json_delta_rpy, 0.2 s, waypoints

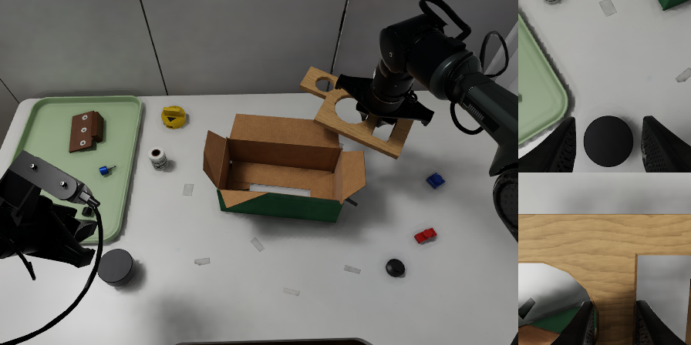R 450 -224 162, 27 -7 -96, -48 -88 -7, 22. L 227 248 209, 47 -29 -83, -51 -86 0, 35. Camera -1 -2 698, 53 -1 -85, -2 -100 0

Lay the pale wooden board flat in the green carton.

{"right": {"position": {"x": -21.6, "y": 37.5, "z": 17.3}, "rotation": {"roll": 0.5, "pitch": 0.4, "yaw": 6.3}, "grip": 0.11}, "left": {"position": {"x": 0.2, "y": 0.0, "z": 0.3}, "rotation": {"roll": 0.0, "pitch": 0.1, "yaw": 0.0}}}
